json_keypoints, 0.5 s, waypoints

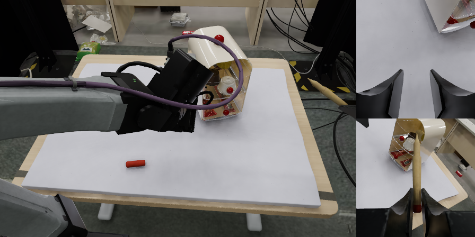R 257 -226 196, 51 86 1, 79 -47 40, 11. L 274 119 118, 77 -6 -63, -10 -99 -3, 41. Camera -116 73 557, 66 7 -75, 8 -100 -3
{"right": {"points": [196.1, -329.6, 195.0, 244.5, -218.8, 189.7, 269.1, -233.3, 202.2]}, "left": {"points": [181.0, 126.6, 194.0, 270.8, 89.2, 117.4, 277.0, 149.4, 119.3]}}

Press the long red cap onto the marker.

{"right": {"points": [219.6, -217.1, 173.1, 242.2, -104.4, 137.2, 261.1, -108.3, 142.5]}, "left": {"points": [173.2, 228.7, 171.1, 223.3, 140.3, 100.6, 263.7, 184.0, 99.6]}}
